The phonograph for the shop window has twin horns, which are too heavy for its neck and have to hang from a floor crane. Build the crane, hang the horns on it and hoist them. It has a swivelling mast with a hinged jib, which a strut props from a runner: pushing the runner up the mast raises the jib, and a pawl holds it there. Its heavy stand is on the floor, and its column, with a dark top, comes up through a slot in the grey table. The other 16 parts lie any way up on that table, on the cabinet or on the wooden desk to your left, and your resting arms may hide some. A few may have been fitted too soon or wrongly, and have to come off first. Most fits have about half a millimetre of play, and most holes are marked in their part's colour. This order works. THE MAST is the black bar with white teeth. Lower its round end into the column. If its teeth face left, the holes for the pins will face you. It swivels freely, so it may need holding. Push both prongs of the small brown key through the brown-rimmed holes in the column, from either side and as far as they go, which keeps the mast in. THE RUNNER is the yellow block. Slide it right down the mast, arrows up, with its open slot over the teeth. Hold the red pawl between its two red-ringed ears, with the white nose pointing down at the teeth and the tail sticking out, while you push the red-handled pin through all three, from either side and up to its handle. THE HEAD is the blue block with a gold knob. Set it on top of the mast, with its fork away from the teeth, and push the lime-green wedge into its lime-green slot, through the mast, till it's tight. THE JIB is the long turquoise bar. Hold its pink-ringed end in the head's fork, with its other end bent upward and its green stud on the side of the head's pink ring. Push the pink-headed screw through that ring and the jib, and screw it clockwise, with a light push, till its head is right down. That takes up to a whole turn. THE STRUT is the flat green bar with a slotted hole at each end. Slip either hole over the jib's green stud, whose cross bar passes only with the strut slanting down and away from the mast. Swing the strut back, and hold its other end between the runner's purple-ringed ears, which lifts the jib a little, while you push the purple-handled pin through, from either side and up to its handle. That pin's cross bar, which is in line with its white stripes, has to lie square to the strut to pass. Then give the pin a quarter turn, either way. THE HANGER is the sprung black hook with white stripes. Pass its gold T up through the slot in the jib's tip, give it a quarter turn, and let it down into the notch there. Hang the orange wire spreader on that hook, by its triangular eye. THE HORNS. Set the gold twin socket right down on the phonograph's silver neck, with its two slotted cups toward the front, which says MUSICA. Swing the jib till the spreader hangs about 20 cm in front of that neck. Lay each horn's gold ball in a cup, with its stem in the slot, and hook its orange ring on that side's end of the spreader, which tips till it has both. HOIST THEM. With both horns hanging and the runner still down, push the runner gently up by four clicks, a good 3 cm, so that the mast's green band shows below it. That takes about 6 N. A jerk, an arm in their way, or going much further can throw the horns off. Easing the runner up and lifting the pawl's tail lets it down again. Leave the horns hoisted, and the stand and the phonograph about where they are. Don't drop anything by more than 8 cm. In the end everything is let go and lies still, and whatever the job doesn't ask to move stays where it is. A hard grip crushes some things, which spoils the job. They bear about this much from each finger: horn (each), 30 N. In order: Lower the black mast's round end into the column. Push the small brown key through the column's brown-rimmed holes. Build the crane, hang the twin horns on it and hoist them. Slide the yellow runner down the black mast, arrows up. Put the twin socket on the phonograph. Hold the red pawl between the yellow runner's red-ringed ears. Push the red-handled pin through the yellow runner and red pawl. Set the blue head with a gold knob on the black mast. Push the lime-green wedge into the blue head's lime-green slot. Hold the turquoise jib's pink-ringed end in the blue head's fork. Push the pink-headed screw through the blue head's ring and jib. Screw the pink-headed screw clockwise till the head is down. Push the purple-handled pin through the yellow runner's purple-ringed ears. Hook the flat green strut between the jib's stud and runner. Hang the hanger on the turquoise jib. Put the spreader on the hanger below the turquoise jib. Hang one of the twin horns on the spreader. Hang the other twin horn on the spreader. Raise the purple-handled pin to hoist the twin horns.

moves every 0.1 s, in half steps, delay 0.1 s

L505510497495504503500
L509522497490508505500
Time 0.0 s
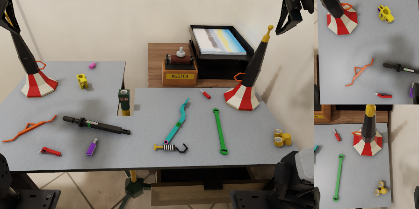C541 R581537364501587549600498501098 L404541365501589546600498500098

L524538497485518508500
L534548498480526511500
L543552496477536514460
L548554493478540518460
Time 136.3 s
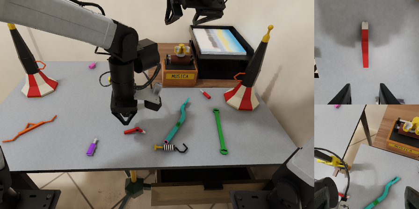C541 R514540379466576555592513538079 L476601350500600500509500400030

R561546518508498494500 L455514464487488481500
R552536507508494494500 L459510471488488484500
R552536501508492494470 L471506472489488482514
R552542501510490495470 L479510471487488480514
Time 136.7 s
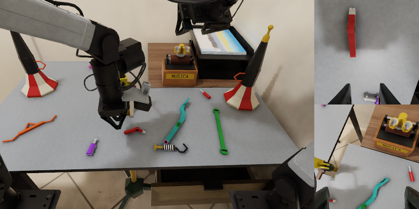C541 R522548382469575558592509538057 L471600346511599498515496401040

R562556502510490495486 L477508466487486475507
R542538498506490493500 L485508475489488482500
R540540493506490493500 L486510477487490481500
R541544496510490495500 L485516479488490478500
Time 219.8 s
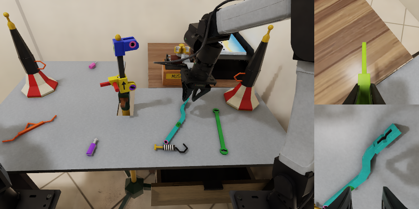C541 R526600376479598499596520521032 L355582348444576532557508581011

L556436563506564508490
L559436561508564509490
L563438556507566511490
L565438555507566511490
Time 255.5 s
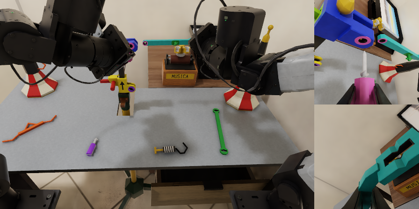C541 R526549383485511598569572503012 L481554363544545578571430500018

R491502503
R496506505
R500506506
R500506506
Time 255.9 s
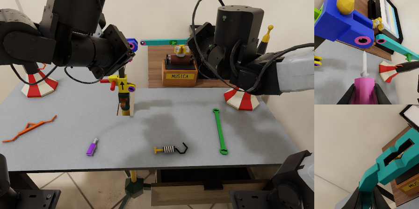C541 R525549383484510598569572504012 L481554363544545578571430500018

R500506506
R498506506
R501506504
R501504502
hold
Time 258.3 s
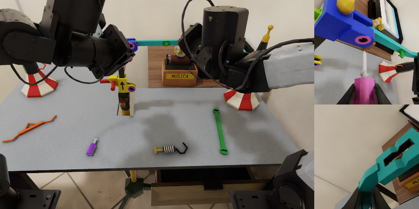C541 R519550383485512598569573502012 L481554363544545578571429500018

R484502499
R485502500
R492502500
R496502501
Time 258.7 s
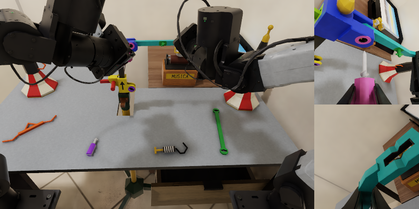C541 R518550383485512598569573502012 L481554363544545578571429500018

R496502499
R496502499
hold
hold
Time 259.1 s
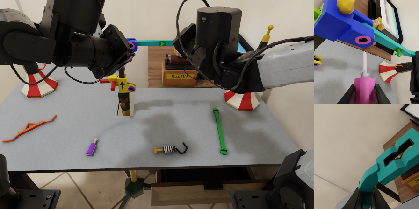C541 R517550383485512598569573502012 L481554363544545578571429500018

hold
L499494502501496498490
L498488506503492497490
L500482508503488497490
L505476512505486497490
L506486508502490499490
L504492507502494501490
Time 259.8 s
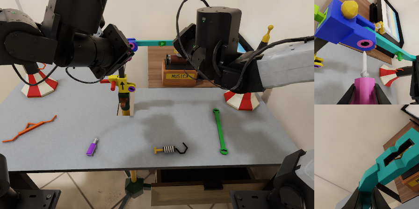C541 R517550383485512598569573502012 L481554364541544580571429503018

L503498505500498500490
L503502505
L503502505
L503502503
L505502504
L506502502
L505502504
L503502503
L502500509
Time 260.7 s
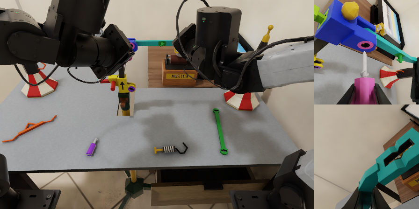C541 R517550383485512598569573502012 L481554364540544580571429504018

L500498513499502502490
L502496507
L504492501
L504490499
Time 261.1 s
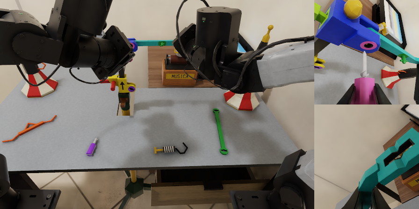C541 R517550383485512598569573502012 L481555365540545580571430504019

L504488499
L504488499
L504488499
L504490499
L504488499
L504488499
L504490501
L504494501
hold
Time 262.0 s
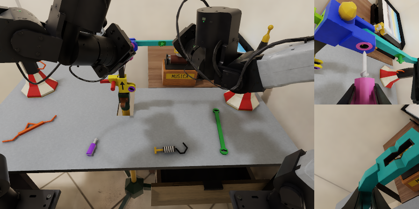C541 R517550383485512598569573502012 L482554365541545580571430503018

hold
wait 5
L498500508
L495500515
L496500522
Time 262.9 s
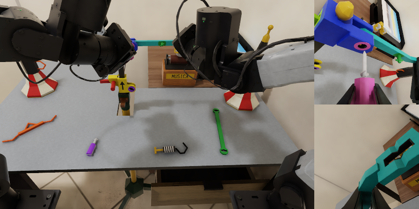C541 R517550383485512598569573502012 L482554366541545580571430503019

L498498522
L502496521
L499494523
L499494518
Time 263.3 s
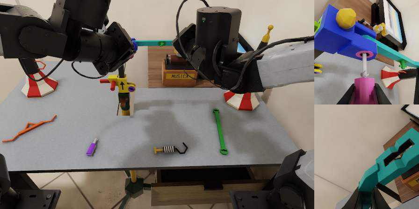C541 R517550383486511598569573501012 L482555369541546579572430503019

L496494520
L495494524504496499490
L496492522505498497490
L496492513
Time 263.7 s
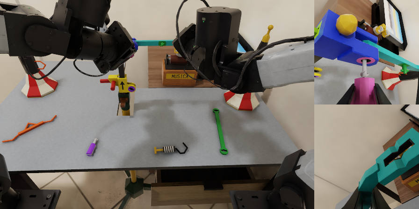C541 R517550383486511598569573501012 L482555371541546579572431503019

L497494512503496497490
L495494509
L495494509
L495494509503496497490
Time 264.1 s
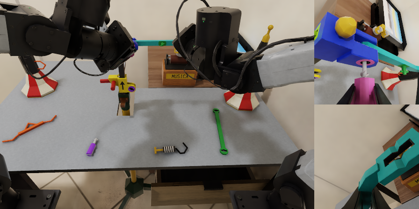C541 R517550383486511598569573501012 L482555371542546579572430503018

L496496507
L496498505
L497498503
L497498503
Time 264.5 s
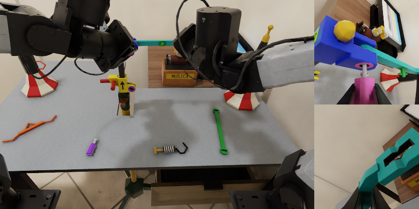C541 R517550383486511598569573501012 L482554372541545579571430503018

L496498501
L496498501
L496498501
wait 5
L498500508499500502490
L498500514498502501490
L495498515494500500490
L495496515491498502490
L491500510497500503490
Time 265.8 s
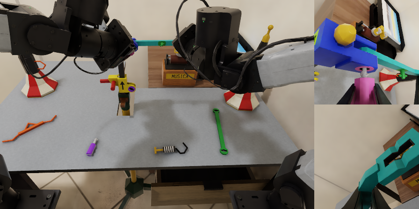C541 R517550383485512598569573502012 L481554373543546578570429504018

L486504506503502503490
R504500501 L489510503507498504490
L491514502510492507490
L495504503504486507490
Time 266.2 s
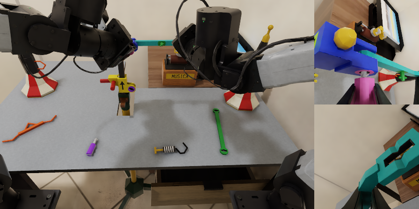C541 R517550383485511598569573502012 L482554373543543579569428502018

L496496505500484508490
L492496506498492506490
R504500501 L488498505497500503490
R504500501 L489500503
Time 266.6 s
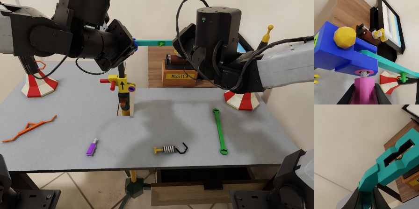C541 R517550383484511598569573502012 L481554373541544580570429503018

L492498506
L495496511501496504490
L495496511501496504490
L495496509501496504490
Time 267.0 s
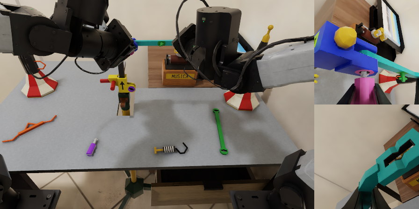C541 R517550383485511598569573502012 L482554373542545579570428503018

L495496509501496504490
L495496511501496504490
L495496509501496504490
L495496509501496504490
L493496508501496504490
L493496508
L493496508
L494496507
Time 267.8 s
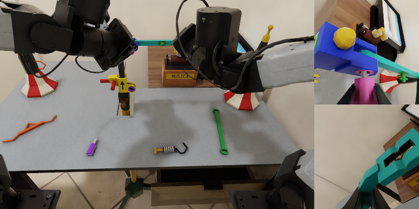C541 R517550383485511598569573502012 L482554374542545579571429504019

L494496507
L494496507
L494496507
L494496507
L494496507
L494496507
L494498507
L494498507
L494498507
L497498503500498500490
L500500500
L499500502500500500526
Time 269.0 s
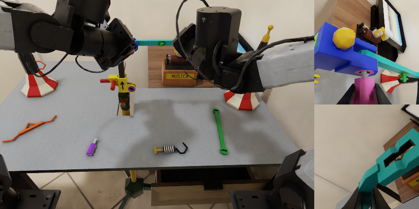C541 R517550383485511598569573502012 L481554374541546579571430504021

L499500502500500500526
L502502499500500500521
L523514480496512499500
L530518476492516498500
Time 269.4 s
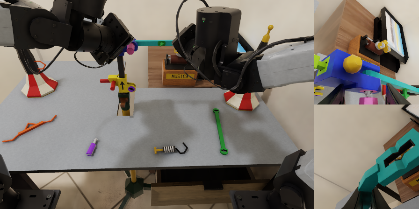C541 R517550383485512598569573502012 L477552377534543584571430507044

L533520472492518498500
L531522472494514498500
L530524469498510499500
L523526471506500502500
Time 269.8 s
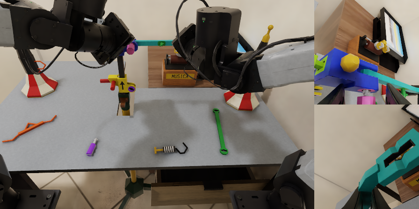C541 R517550383485512598569573502012 L480551376536541584571429504044

L511532476512488503500
L502536480517478507500
L496542484522470511500
L490540485524464511500
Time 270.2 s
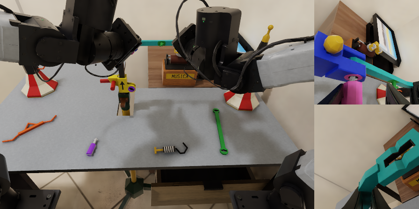C541 R517550383485512598569573502012 L483552374528528592569428501044

L484536483525462514500
L479528481527462514500
L477528481529460515500
L477530481526460516500
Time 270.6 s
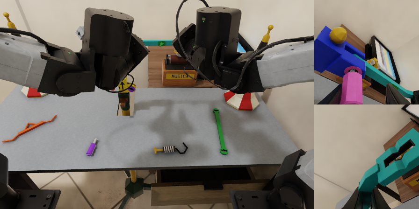C541 R517550383485512598569573502012 L483551372510508599566425500044

L479532479525460522500
L479524485515474521500
L479518492501486523500
L487510496497496518500
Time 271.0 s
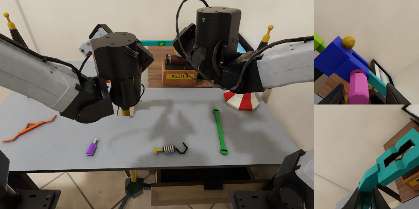C541 R517550383485512598569573502012 L481552371495499600568426502044

L495508494499502510500
L500506494498504506500
L502506494498506506500
L502506494498506506500
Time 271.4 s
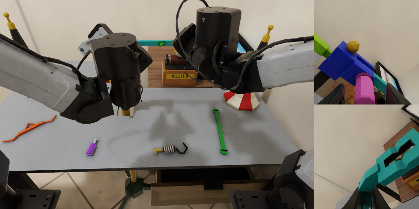C541 R517550383485512598569573502012 L480552371493499600570428504044

L502506494499506504500
L502506494499506504500
L501504496
L503502497
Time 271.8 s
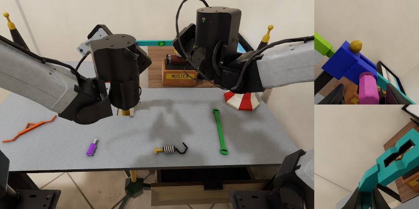C541 R517550383485512598569573502012 L479553371493499600571429504044

L505500497
L506500500
L504500499
hold
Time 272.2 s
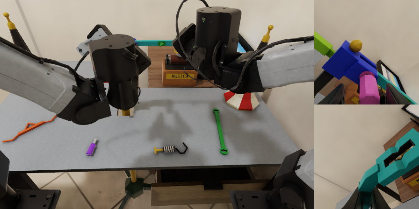C541 R517550383485512598569573502012 L479553371495499600571430503044

hold
hold
hold
L500500500502500488488
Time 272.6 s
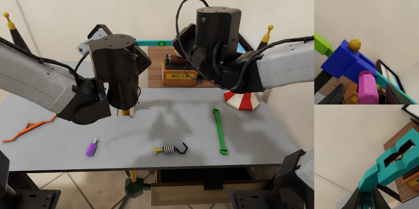C541 R517550383485512598569573502012 L480553371495499600571430503041

L500500500501500477488
L500500500502500444494
L500500500505500414500
L502498501506502381500
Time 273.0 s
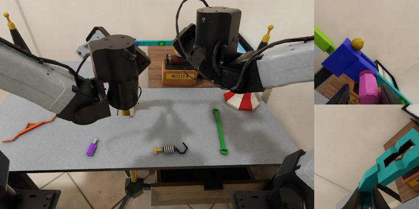C541 R517550383485512598569573502012 L479553371495499600552415502033

L502498501507502358500
L500500500506502345500
L500500500507502337500
L507498506504504382500
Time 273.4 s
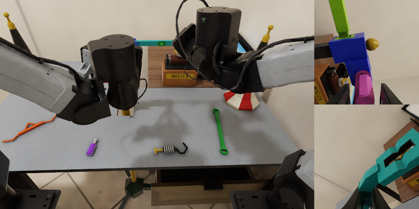C541 R517550383485512598569573502012 L479553371495499600486401499033

L512496510501504427500
L517494513501506463500
L516486515501504477500
L511488512500502485500
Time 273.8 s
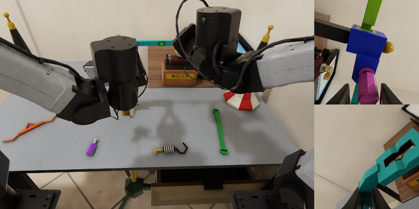C541 R517550383485512598569573502012 L481554371498501600469405500033

L505492506501498490500
L499494502501496490500
L497494503501496490500
L496494505500494492500
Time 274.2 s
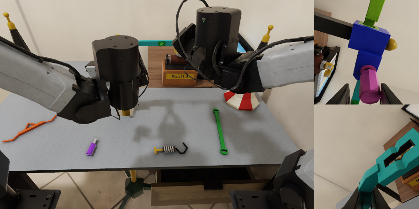C541 R517550383485512598569573502012 L482554371499502600468405501033

L494494507500494492500
L496492507502494492500
L496492507502494492500
L496492505502494492500
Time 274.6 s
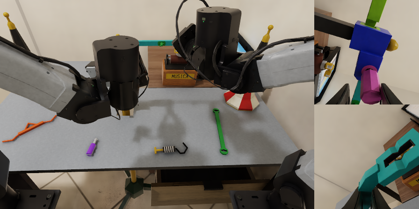C541 R517550383485512598569573502012 L482554371499502600468405501033

L498494506502496494500
L499494504502496494500
L499496504
hold
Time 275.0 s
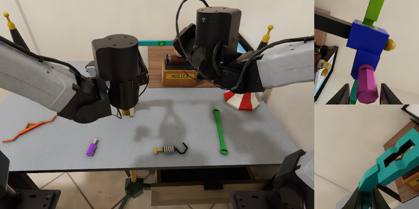C541 R517550383485512598569573502012 L482553371498501600465406500033

hold
hold
hold
hold
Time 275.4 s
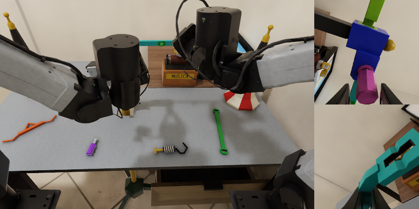C541 R517550383485512598569573502012 L482553371498501600465406500033

L496502505
L493502508499498502500
L496502507
L499502504500500500500
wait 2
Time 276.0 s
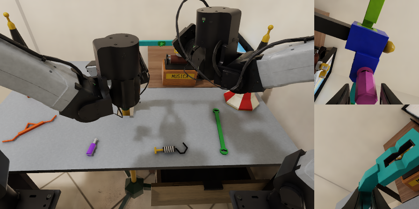C541 R517550383485512598569573502012 L481553372497501600465406500033

hold
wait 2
L499502502499500502495
L499502502499500502495
L499502502499500502495
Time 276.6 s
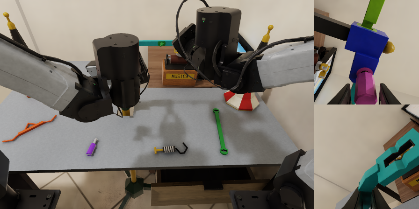C541 R517550383485512598569573502012 L481553372497501600465406499029

L500500500500500500495
L500502500500500500495
L500502500499500502495
L500500500500500500495
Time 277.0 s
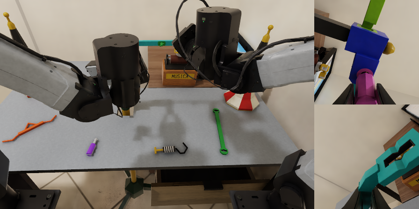C541 R517550383485512598569573502012 L481554372497501600465406499022

L500500500500500500495
L498500499500500500495
L500500500500500500495
L500500500500500500495
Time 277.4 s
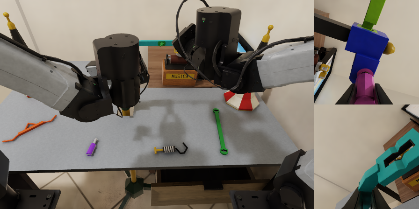C541 R517550383485512598569573502012 L481554372497501600465406499020

L497500503500500500509
L498500508
L496500507498498548500
L496500505495498593500
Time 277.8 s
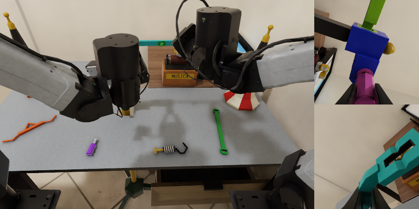C541 R517550383485512598569573502012 L481554372497501600473404500020

L496500505495498630500
L496500505495498651500
L496500505494498661500
L496500505493498665500
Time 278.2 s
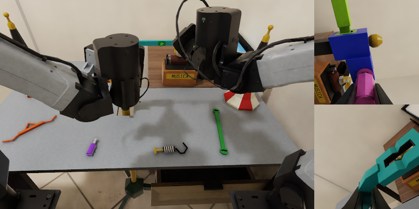C541 R517550383485512598569573502012 L481554372497501600531405502020

L496500505496498620500
L498498508498498577500
L498500506497498587500
L496500505495498613500
